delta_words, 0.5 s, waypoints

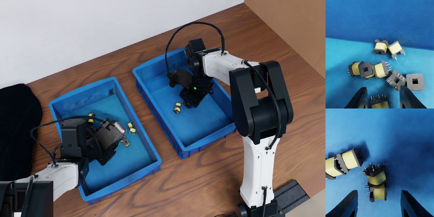R 92 791 527, -14 98 12, 61 -1 79, 38. L -155 782 387, 42 62 67, 68 27 -68, 32. Camera 834, 0 85 53, 100 0 0

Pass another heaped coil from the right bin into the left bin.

R right 1 down 11 near 3 tipnear 1 open 1 L right 0 tipaway 0 open 1
